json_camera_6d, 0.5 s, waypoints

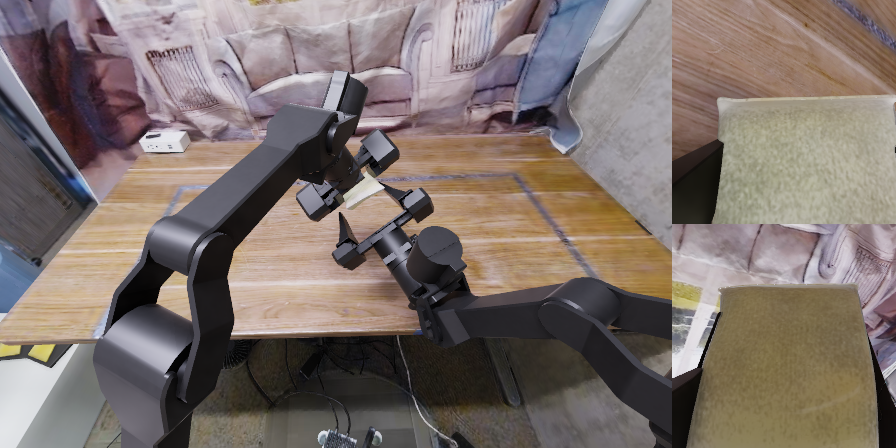R 49 -40 527, -44 -73 52, -78 60 17, 86. L 39 -71 556, 30 14 94, 78 -60 -16, 62. Camera 546, -2 -69 -72
{"right": {"position": [0.049, -0.040, 0.527], "rotation": [0.438, 0.333, 0.835, -0.783, 0.598, 0.172], "gripper": 0.086}, "left": {"position": [0.039, -0.071, 0.556], "rotation": [-0.547, -0.786, 0.287, 0.781, -0.603, -0.162], "gripper": 0.062}}

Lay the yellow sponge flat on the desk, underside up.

{"right": {"position": [0.064, -0.022, 0.516], "rotation": [0.429, 0.335, 0.839, -0.788, 0.592, 0.167], "gripper": 0.086}, "left": {"position": [0.037, -0.070, 0.557], "rotation": [-0.542, -0.789, 0.290, 0.787, -0.598, -0.153], "gripper": 0.053}}
